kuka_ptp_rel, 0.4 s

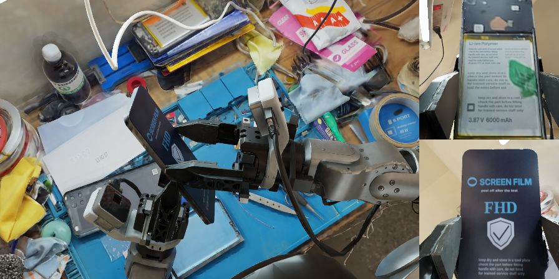R joints -12 -60 21 -50 95 2 -6, 241 -21 241, 60 79 8, 66 -43 -62, 71. L joints -4 2 -10 -12 -78 31 -49, 230 -8 221, 39 -52 76, -65 43 62, 71. Camera 104 23 697, 27 -16 -95, -51 -86 0

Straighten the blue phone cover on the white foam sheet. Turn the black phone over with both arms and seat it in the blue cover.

R: PTP_REL {A1 -0.04, A2 -0.13, A3 -0.02, A4 -0.12, A5 -0.15, A6 0.29, A7 -0.10}
R: GRIP(50.1)
L: PTP_REL {A1 0.00, A2 0.05, A3 0.08, A4 0.12, A5 -0.32, A6 -0.13, A7 0.08}
L: GRIP(53.3)
